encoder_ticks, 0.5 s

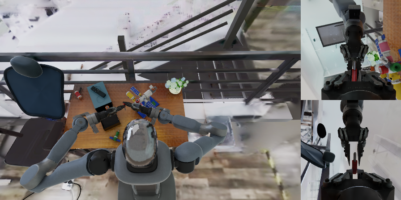R joints -12 43 -49 114 -42 4 23, 401 130 316, 29 93 24, -17 -19 97, 11. L joints 111 -17 -65 -125 42 -35 -15, 375 133 311, 45 -89 -9, 17 18 -97, 20. Camera -157 -35 1370, 48 -1 -88, -2 -100 0
1910,2539,1491,3342,1569,2096,2313,11,3313,1853,1306,625,2528,1649,1872,20

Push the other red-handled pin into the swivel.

1910,2539,1491,3342,1569,2096,2313,0,3322,1822,1284,626,2537,1617,1876,22
